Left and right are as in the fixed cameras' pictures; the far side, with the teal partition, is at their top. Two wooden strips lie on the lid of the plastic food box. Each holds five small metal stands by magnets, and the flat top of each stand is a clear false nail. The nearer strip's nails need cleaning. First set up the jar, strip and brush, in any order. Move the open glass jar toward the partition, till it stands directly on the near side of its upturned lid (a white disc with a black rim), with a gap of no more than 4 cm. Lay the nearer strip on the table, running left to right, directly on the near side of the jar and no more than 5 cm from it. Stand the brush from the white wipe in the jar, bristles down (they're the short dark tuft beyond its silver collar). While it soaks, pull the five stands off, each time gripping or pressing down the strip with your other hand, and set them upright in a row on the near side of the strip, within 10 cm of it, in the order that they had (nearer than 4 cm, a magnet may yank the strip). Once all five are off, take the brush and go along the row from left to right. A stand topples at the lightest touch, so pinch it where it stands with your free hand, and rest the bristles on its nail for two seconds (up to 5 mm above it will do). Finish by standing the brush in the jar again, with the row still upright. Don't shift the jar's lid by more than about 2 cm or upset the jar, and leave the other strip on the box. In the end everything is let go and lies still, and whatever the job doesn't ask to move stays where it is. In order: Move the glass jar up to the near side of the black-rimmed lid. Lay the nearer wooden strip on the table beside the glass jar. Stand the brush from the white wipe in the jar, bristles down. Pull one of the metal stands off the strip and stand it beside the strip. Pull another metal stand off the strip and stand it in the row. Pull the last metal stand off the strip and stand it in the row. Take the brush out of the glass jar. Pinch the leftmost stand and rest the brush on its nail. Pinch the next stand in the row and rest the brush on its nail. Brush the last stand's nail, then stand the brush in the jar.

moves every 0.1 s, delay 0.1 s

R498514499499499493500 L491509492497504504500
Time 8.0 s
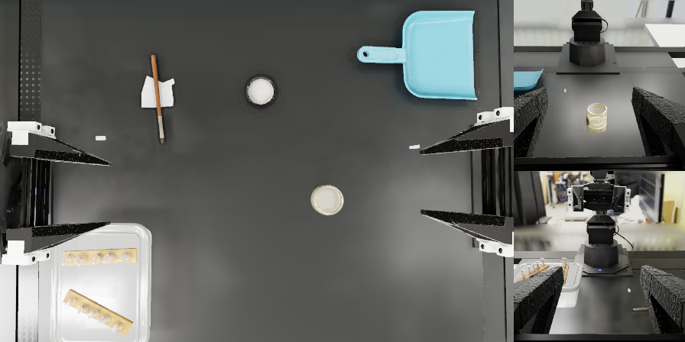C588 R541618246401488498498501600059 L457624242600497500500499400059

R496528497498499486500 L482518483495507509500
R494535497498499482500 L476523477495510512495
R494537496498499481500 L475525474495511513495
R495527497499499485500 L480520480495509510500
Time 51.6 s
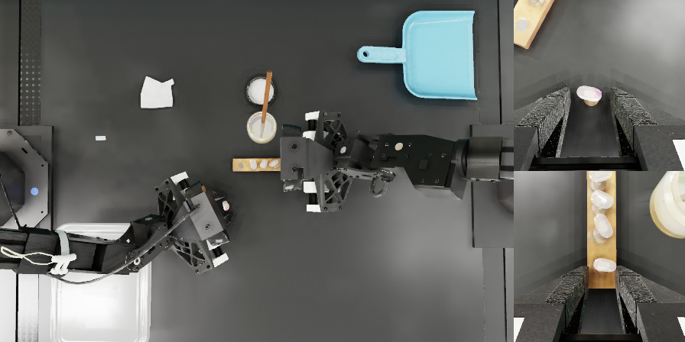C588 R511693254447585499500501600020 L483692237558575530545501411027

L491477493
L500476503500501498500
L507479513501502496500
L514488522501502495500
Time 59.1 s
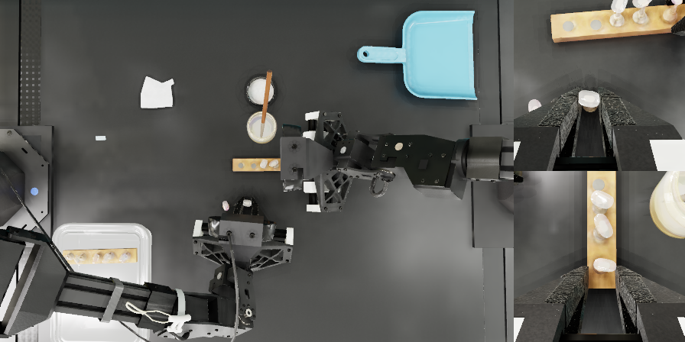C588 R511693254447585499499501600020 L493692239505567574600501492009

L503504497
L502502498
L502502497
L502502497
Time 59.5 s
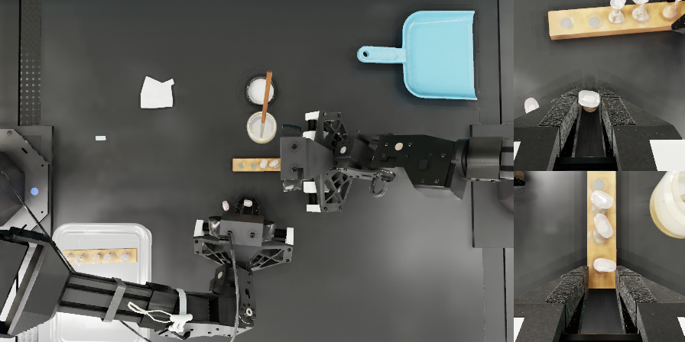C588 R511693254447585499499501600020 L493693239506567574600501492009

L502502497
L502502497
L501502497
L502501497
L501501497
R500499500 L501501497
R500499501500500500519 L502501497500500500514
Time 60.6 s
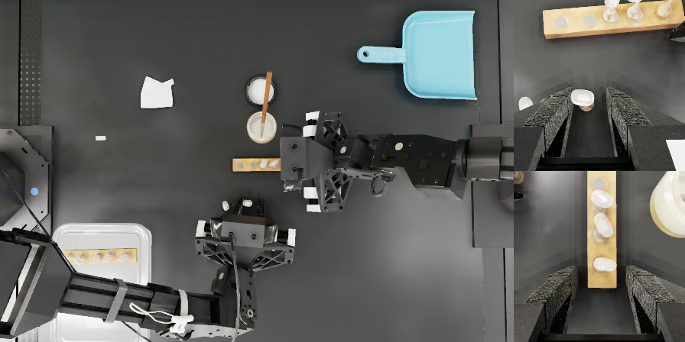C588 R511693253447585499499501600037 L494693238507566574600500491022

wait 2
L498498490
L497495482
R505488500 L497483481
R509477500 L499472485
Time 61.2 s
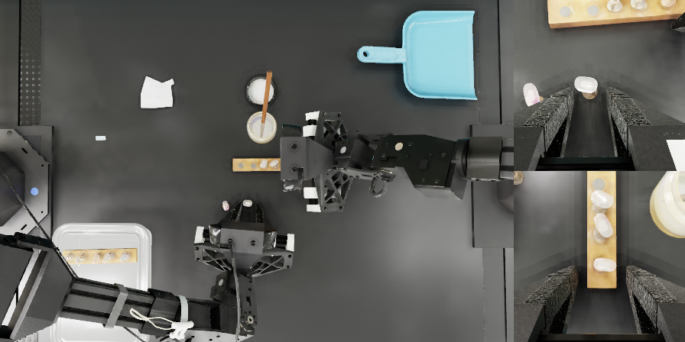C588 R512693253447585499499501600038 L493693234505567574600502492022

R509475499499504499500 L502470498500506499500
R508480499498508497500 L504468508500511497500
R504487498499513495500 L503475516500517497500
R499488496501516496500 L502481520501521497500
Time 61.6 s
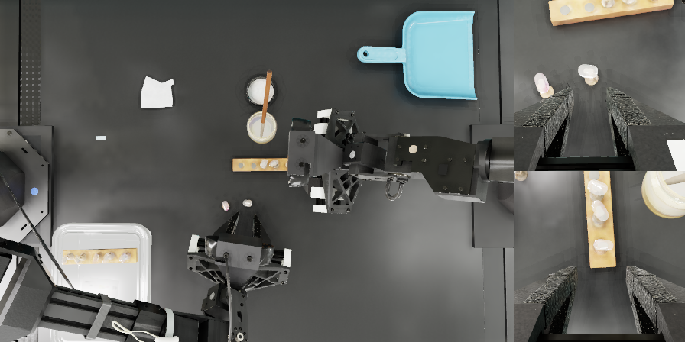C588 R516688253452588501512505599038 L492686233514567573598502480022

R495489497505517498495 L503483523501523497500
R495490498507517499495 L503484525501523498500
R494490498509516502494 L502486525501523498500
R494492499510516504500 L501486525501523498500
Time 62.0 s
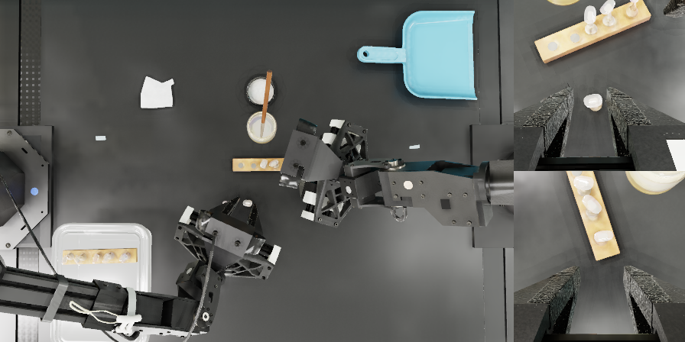C588 R516686252457589516537501593032 L492684240535566566588501453022

R494492498511515507500 L501486524501524498500
R494493499512515509500 L501487524502524498500
R494493499511513512500 L500490522502523498500
R495494499511511514500 L500492519502523499500
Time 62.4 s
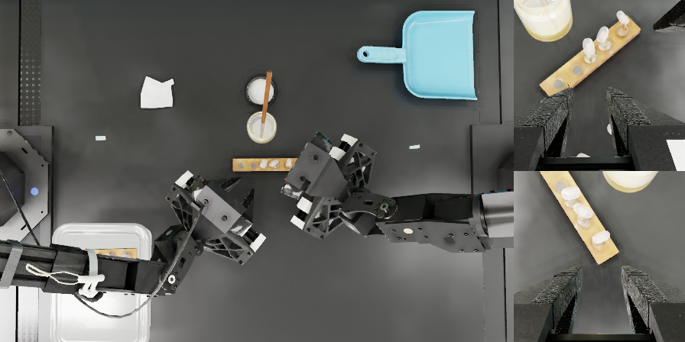C588 R515684250453581535557498582031 L492681246553565554571500430022

R498496499510509515494 L499494517503523496506
R499496499510508516494 L498497514503523493506
R500498501507504510500 L497500512504522492506
R500498501505500504500 L497501509505522491500
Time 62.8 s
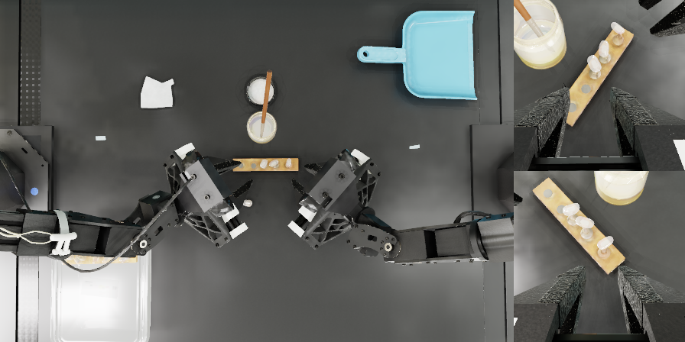C588 R514684249445569546566503575025 L492681251570560539551496414029

R501499503503500501500 L497503507506523490505
R501499502 L496504505507523490500
R501499502 L497503504506517493500
L496506503506516495500
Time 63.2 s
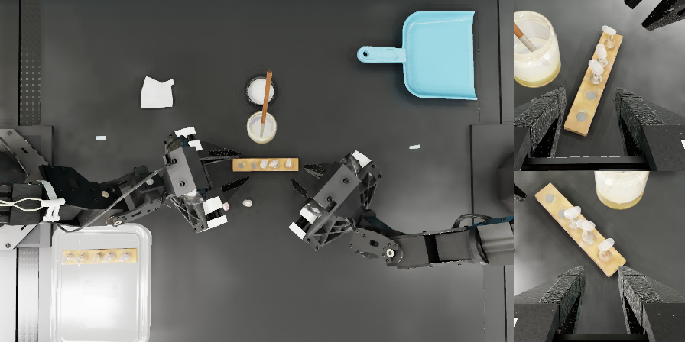C588 R514683250444568547566503575025 L491682253583550524530496405034

L496507503505516494500
L496507504504513494500
L496507505504514494507
L495508503504515493507
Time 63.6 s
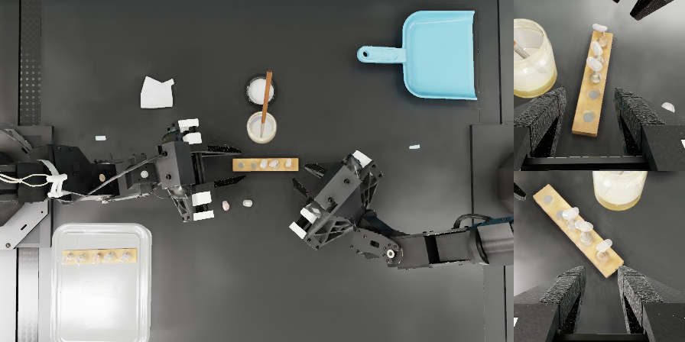C588 R514683250444568548566502575025 L491684253589544513515498401035

L495507504503513494500
L496504503501507496500
L497502502501503498500
L497502501
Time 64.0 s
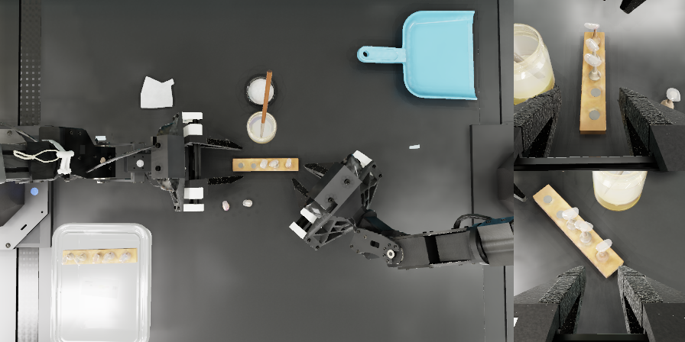C588 R514683250444568548566502575025 L491685254593537502502501400040

L496503502
L496502502
L497502503
L498501503
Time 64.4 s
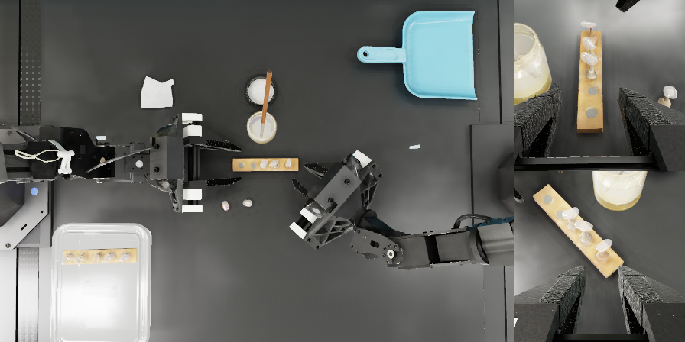C588 R514683250444568548566502575025 L490686254593537501501501400040

L499500503
hold
hold
hold
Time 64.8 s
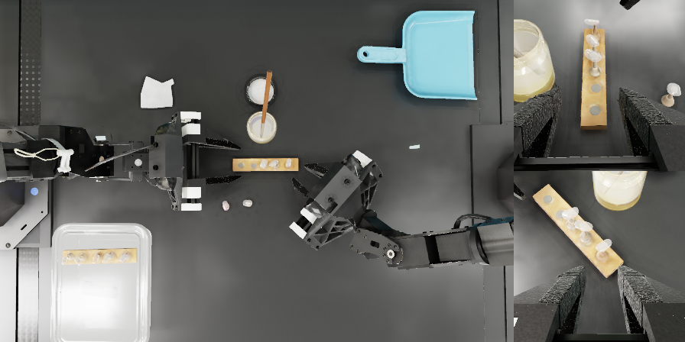C588 R514683250444568548566502575025 L490686254593537502502501400040

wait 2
R495506505 L503506498
R492510510 L506511497
R491509511 L507511496
R491506512 L508507496
R490505510 L507505496
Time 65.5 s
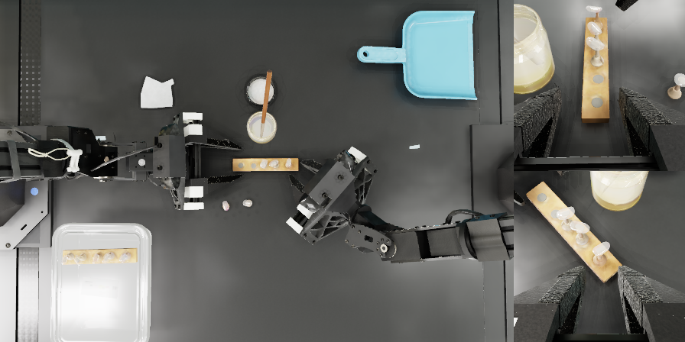C588 R513687252445568548566501575025 L491690254592538503502501400040

R490503508 L506504497
R490502508 L505503497
R490502507 L504503497
R491502507 L504503497
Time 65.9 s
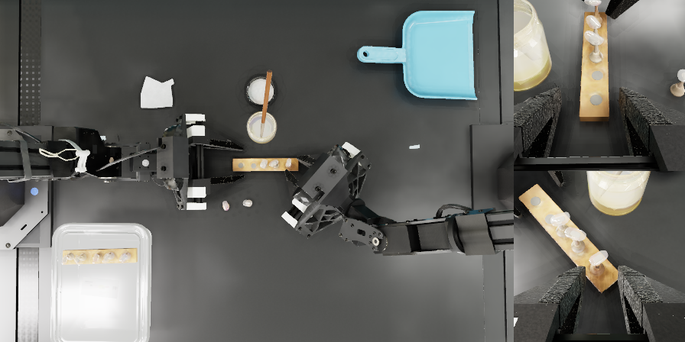C588 R511690254444568548565501576025 L491692254592538503502501400040

R492502505 L505501497
R493502503 L504500498
R494500503 L504499498
R496500503 L503499498
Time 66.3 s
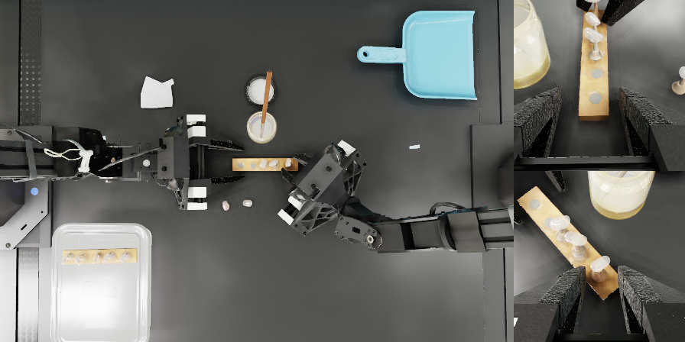C588 R510691254444568548566501576025 L491693254593538503502501400040

R496499503 L503499498
R497500503 L503499498
R497500503 L503499498
R497500503 L502499498
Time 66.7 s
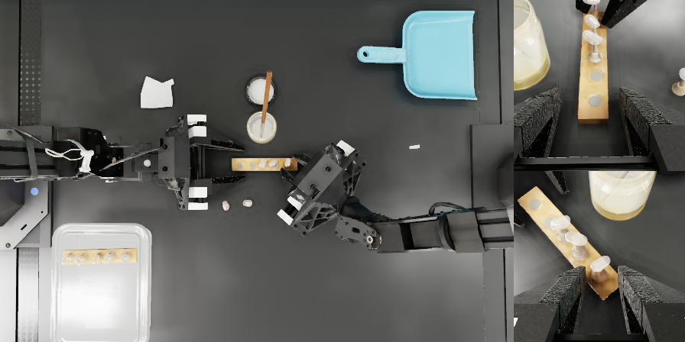C588 R510691254444567548566501576025 L492693254593537502502501400040

R498500503
R498499503
R498500503
R498500502
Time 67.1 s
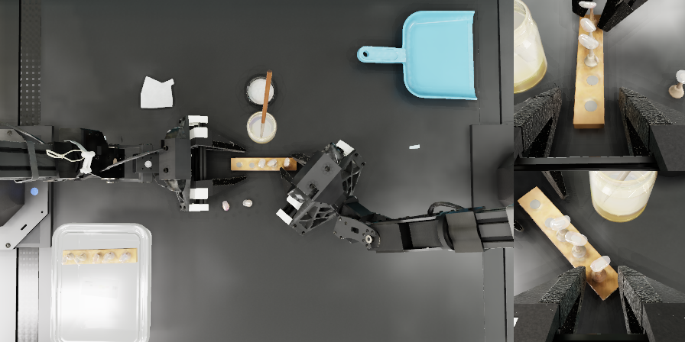C588 R509691255444567548566501575025 L492693254593537502502501400040

R499500502
hold
hold
R500497501 L500499500500501500460
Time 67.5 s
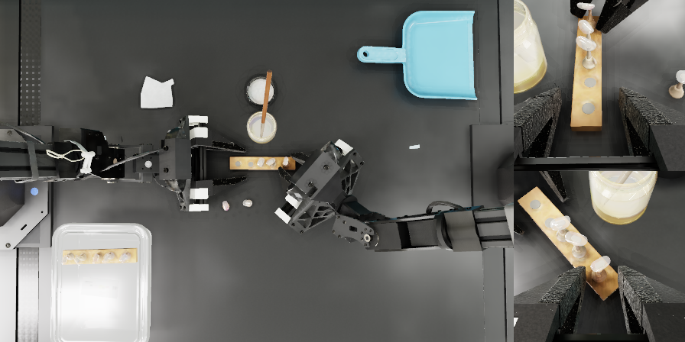C588 R509691255444567548566502575025 L492693254593537502502501400040

R500494501 L500500501499501501460
R500495501 L500500501499500500475
R500495500 L500499500500500500481
R500496500 L500499500500500500481
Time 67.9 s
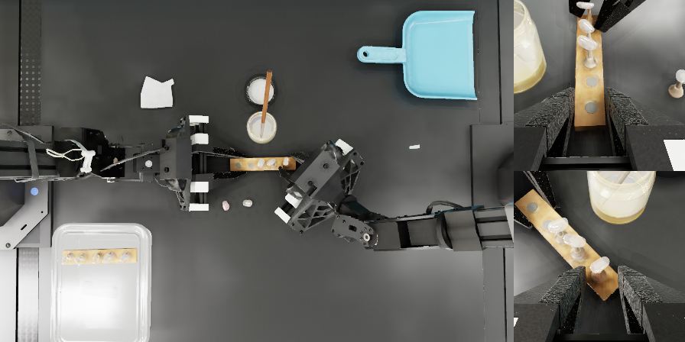C588 R509691255445568548567502574025 L492693254593538501501501400020

R500496500 L500499501500500500481
R500496500
R500496500
R500496500
R500496499
R500497499
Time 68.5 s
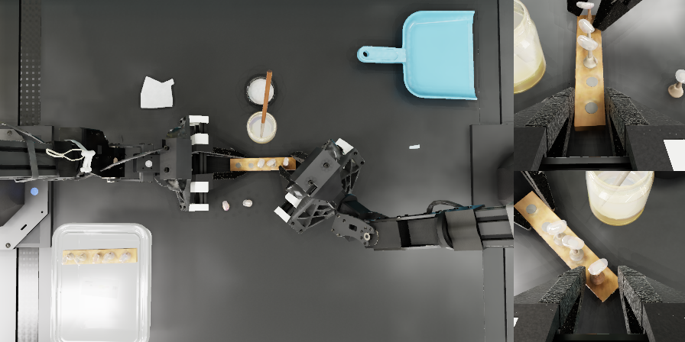C588 R509690255444568548567502574025 L492693254593538501501501400020

R500498499
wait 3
R498503499
R496504501
R497504500
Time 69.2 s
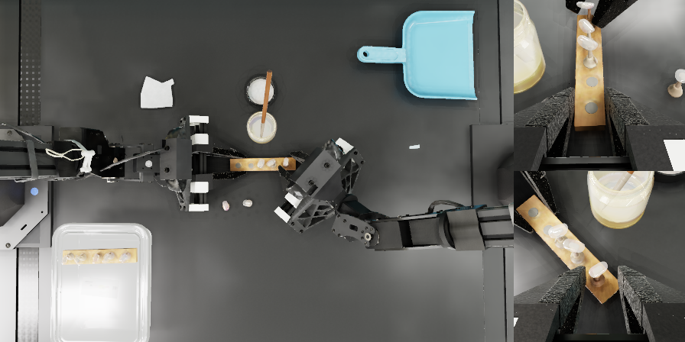C588 R509689255444567548566502575025 L492693254593538501501501400020

R497504499
R497504499
R497504499
R497502499
R497503499
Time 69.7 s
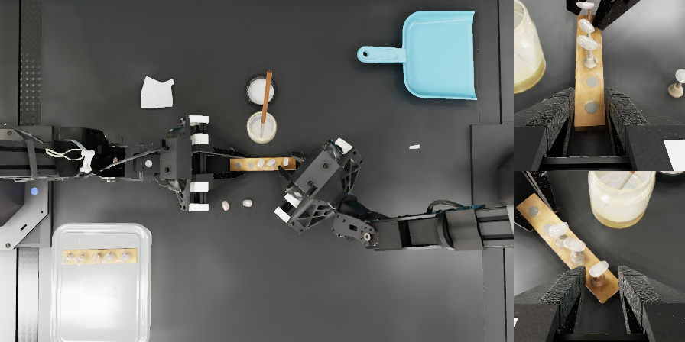C588 R509690255444567548566501575025 L492693254593538501501501400020

R497502499
R498501500
hold
hold
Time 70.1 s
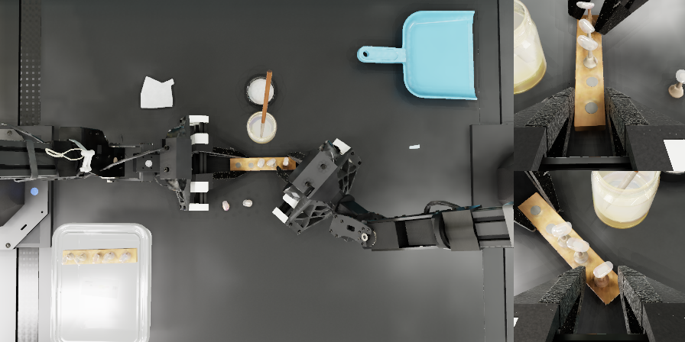C588 R508690255444568548566502575025 L492693254593538501501501400020

hold
R500501501500500500482
R499501501500500500482
R502491499500500500492
R505481496
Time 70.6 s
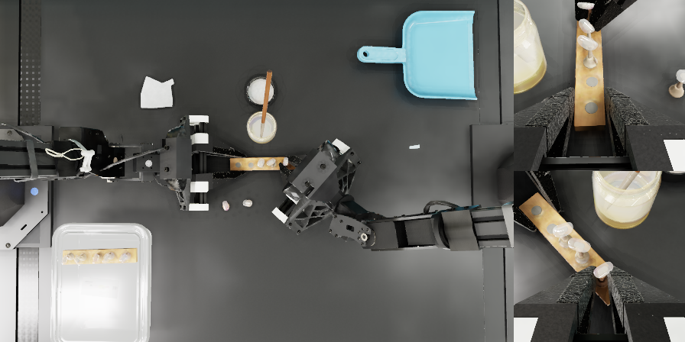C588 R508691255444568548566502575009 L492693254593538501501501400020

R512480484
R518485473
R524494463
R525498464
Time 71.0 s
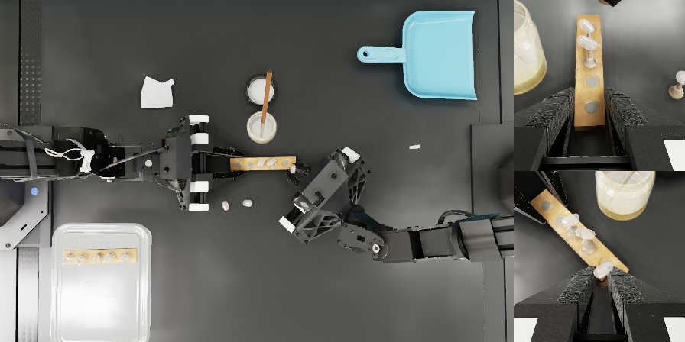C588 R513685248444568548567502574009 L492692254593538501501501400020

R520500475
R518504482
R516507485
R515508485
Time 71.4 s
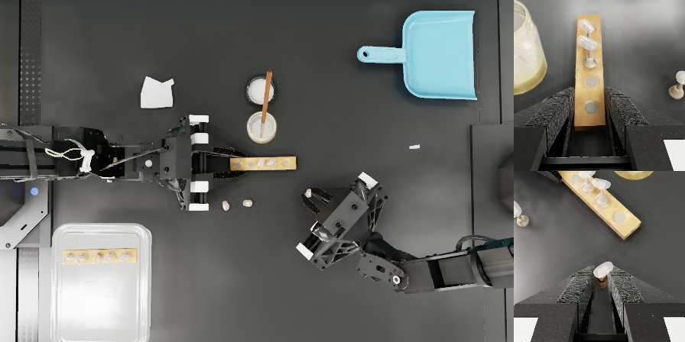C588 R518686241444567548567503574009 L492692254593538501501501400020

R512508489
R509511495
R507513499
R506513500
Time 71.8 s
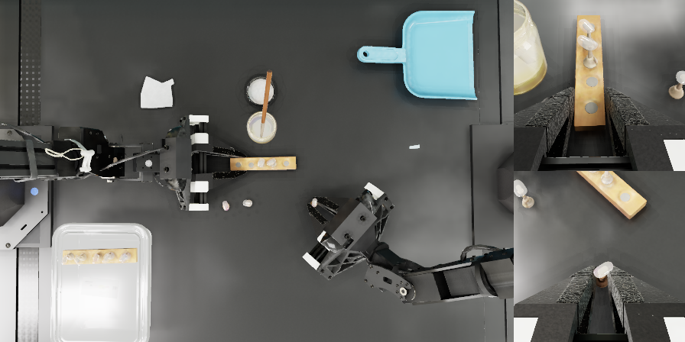C588 R519688238443567548567504574009 L492692254593538501501501400020

R506512500
R506511500
R506512500
R506512500
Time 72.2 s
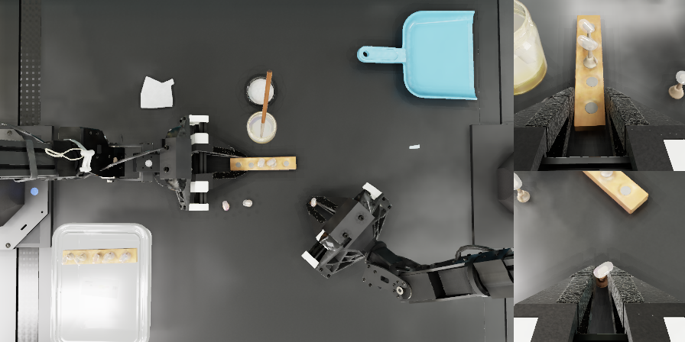C588 R519691238443567548567504574009 L492692254593538501501501400020

R506509501
R506506501
R506505501
R506505501
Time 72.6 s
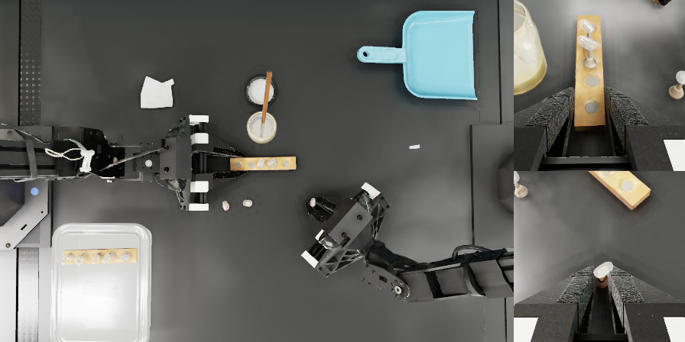C588 R519692238443567547567504574009 L492692254593538501501501400020

R506504501
R505503500
R503502499
R502501498
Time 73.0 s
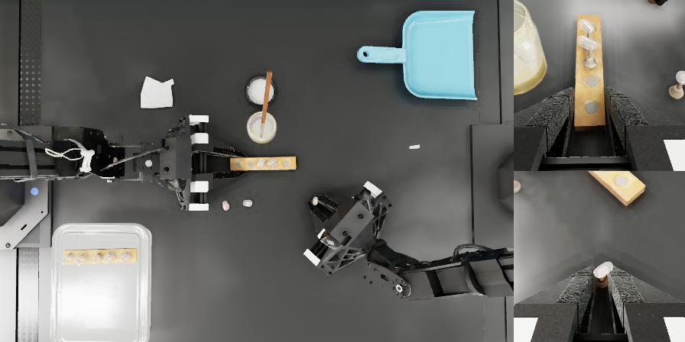C588 R520693239444568548566502575009 L492692254593538501501501400020

R502501499
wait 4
R501501499500500500514
R501501499500500500514
R500500499500500500509
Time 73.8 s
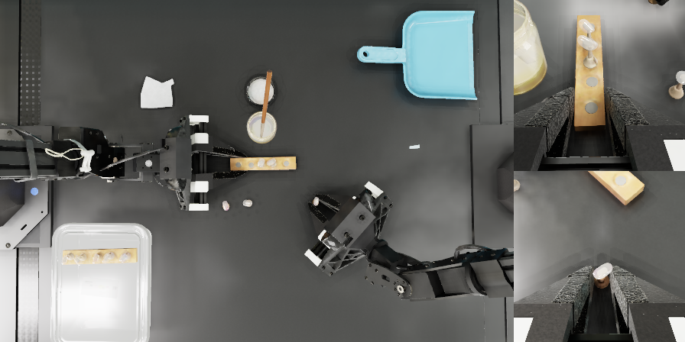C588 R521693239444567548566502575021 L492692254593538501501501400020

hold
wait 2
R505498494
R511495489
R512485488
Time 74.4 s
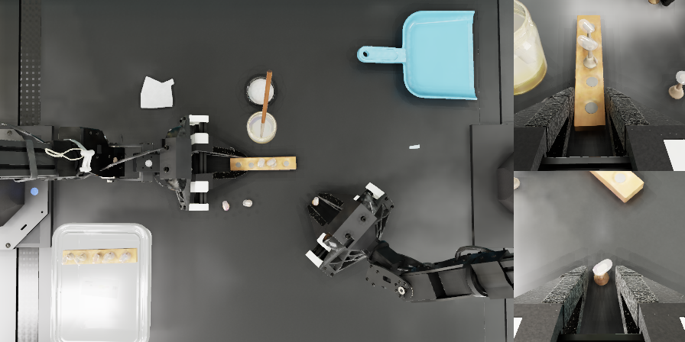C588 R523693237444568548567502575022 L492692254593538501501501400020

R510475491
R502473501499498500500
R496476506497495499500
R490485513495489497500
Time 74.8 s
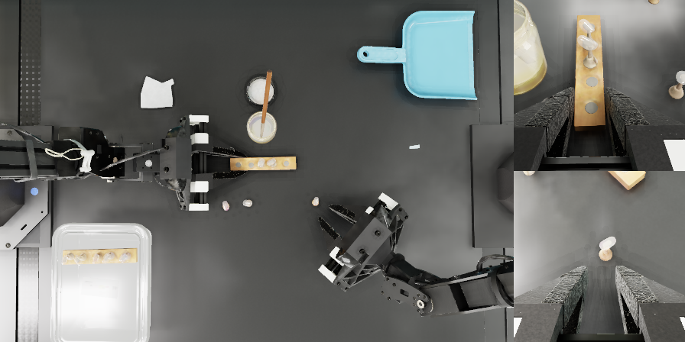C588 R525686233443570544562501579022 L492692254593538501501501400020

R487491520494486496500
R485494522495483497500
R484495522496482498500
R483495521497481499500
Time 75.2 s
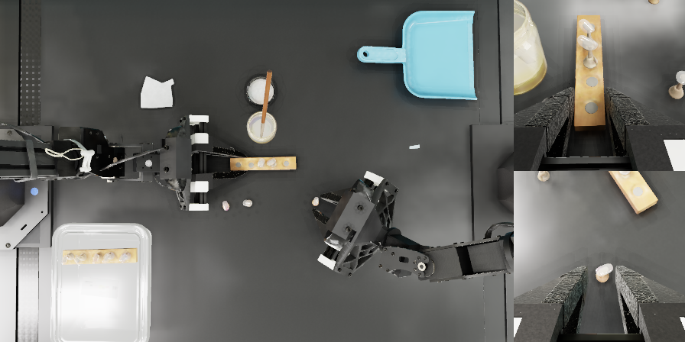C588 R521685239440575527544502590022 L492692254593538501501501400020

R484495522497481500500
R483494521498481502500
R484494521498480503500
R484494520499480504505
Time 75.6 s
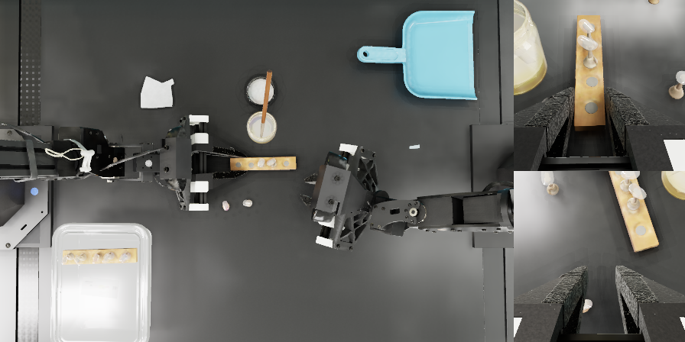C588 R515685245436576509518504598022 L492692254593538501501501400020

R484495520499481505505
R488496514500488504500
R486494514500490505500
R485493513501489506500
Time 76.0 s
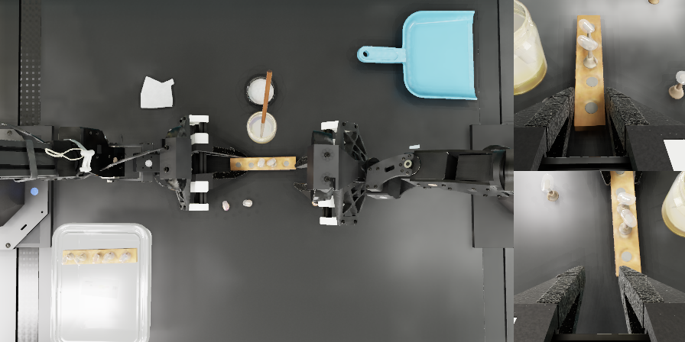C588 R512686249433574496498504600026 L492692254593538501501501400020

R485493515500490506500
R488493513500495505500
R489492511500495505500
R488492511500494505500
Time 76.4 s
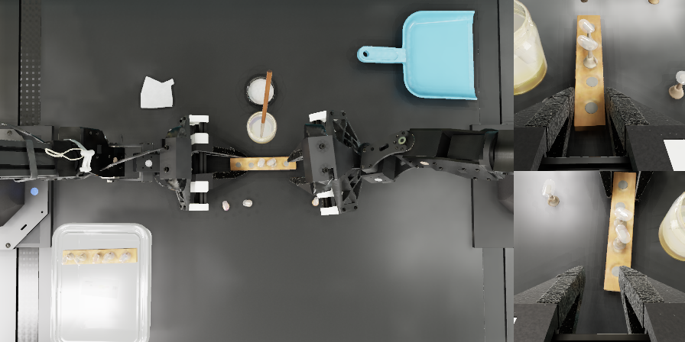C588 R510685251431572488487504599026 L492692254593538501501501400020

R488493514501494506500
R488493515501493506500
R488492513500494506500
R490492511500497505500
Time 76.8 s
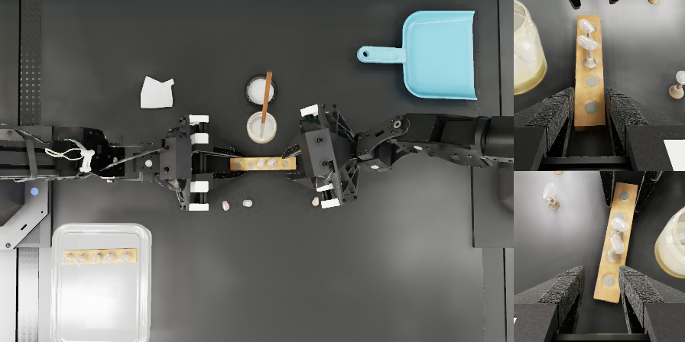C588 R508685253430569481477503597026 L492693254593538501501501400020

R492493509501500503500
R493493508
R493492507
R493492507500501503500
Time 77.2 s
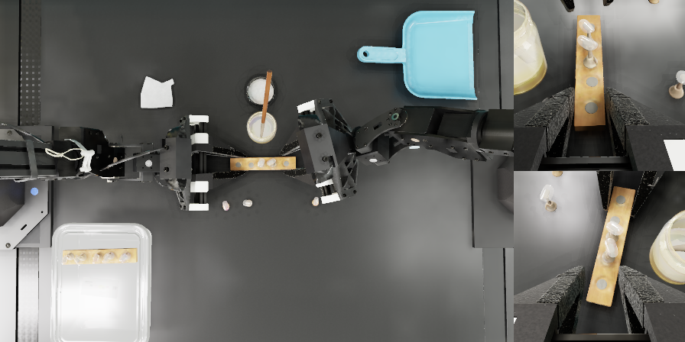C588 R508685254430568481475502597026 L492693254593538501501501400020

R493492507500502503500
R495494506
R497496504
R498498503
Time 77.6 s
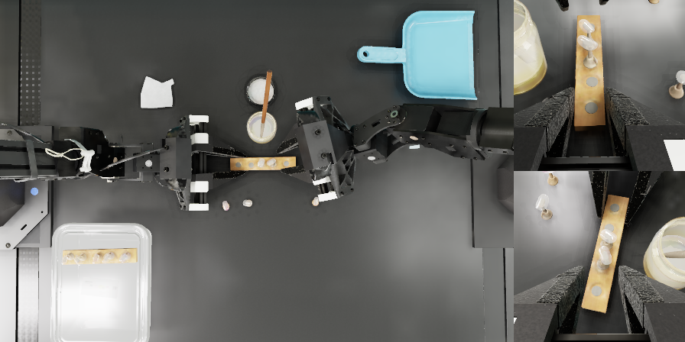C588 R506684255428567481477502597026 L492693254593538501501501400020

R499498502
hold
hold
hold
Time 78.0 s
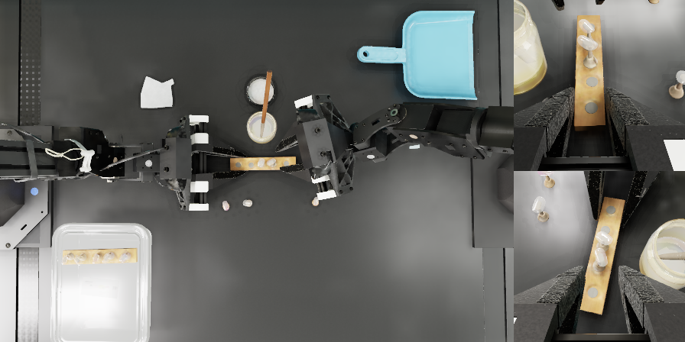C588 R506684255428567482477502597026 L492693254593538501501501400020

R496504498
R494508496
R493512494
R495510493
R495508493
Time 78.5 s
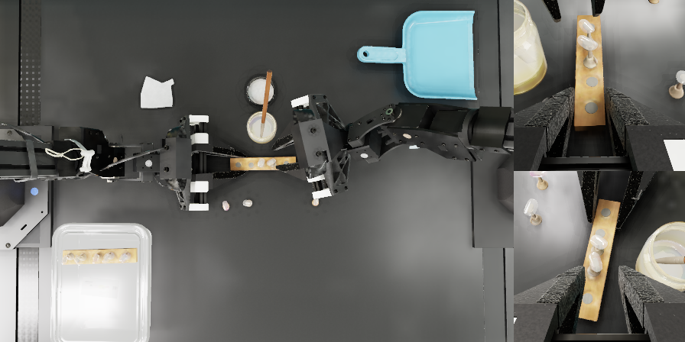C588 R504686255427566483478501597026 L492693254593538501501501400020

R495508494
R494509493
R495508493
R497508494
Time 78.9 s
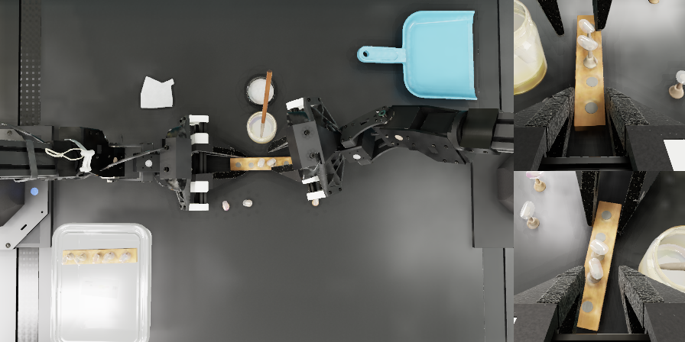C588 R502688255427566483478501598026 L492693254593538501501501400020

R498508495
R499506495
R499504495
R499502495
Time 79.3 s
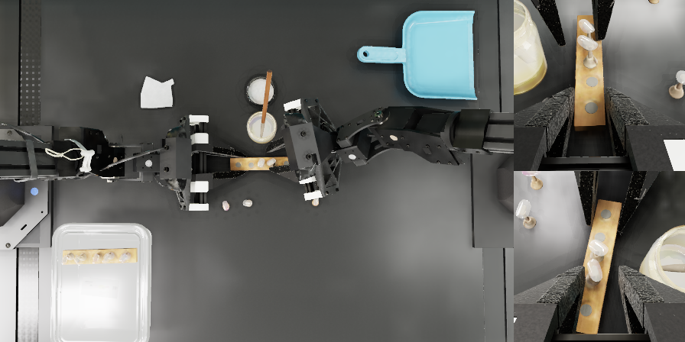C588 R502689255427566483478501598026 L492693254593538501501501400020

R500502495
R500502495
R500502495
R500502495
R500501496
R500501497
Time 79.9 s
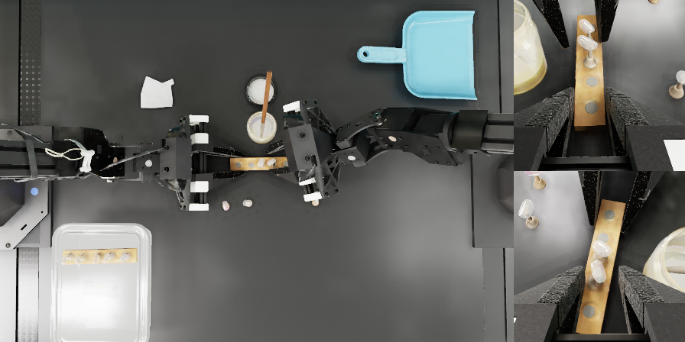C588 R502690254427566482477501597026 L492693254593538501501501400020

hold
hold
hold
hold
R500500500500500500481
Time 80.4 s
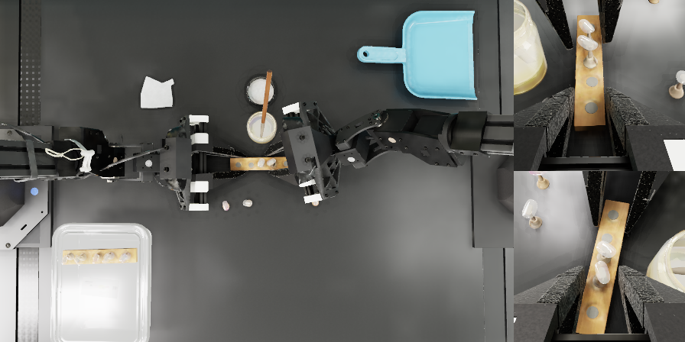C588 R502690254427566482477501597026 L492693254593538501501501400020

R500500500500500500481
R500500500500500500491
hold
hold
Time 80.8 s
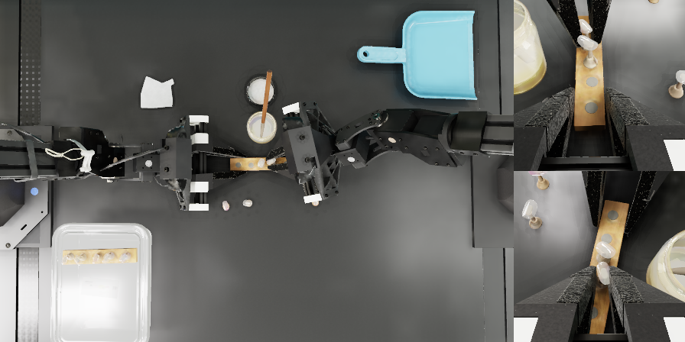C588 R502690254427566482477501597009 L492693254593538501501501400020

hold
R503491500
R505481500
R505481499500507498500
R505485498501514496500
R506494494500518494500
